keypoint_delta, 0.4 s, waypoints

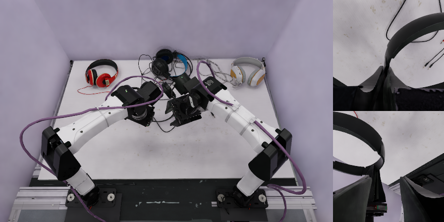R 9 721 427, -26 93 24, 37 33 -87, 42. L -83 764 442, -7 92 39, 40 -33 86, 5. Camera 949, -1 85 53, 100 1 0

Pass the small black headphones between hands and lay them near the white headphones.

R496506501500500502500500502 L499502501500502493504498503
